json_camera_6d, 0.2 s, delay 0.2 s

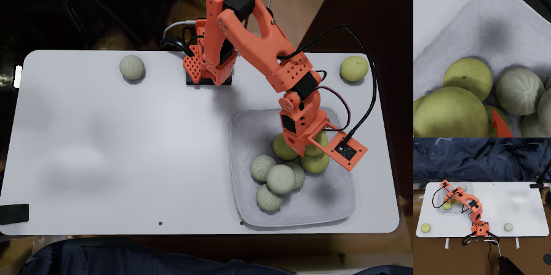R 188 16 477, 33 57 76, -73 66 -18, 63. Camera 531, 2 -23 -97
{"arm": {"position": [0.188, 0.016, 0.477], "rotation": [0.602, 0.490, -0.630, -0.727, 0.663, -0.180], "gripper": 0.063}}

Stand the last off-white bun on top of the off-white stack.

{"arm": {"position": [0.162, 0.023, 0.447], "rotation": [0.564, 0.546, -0.619, -0.775, 0.610, -0.167], "gripper": 0.068}}
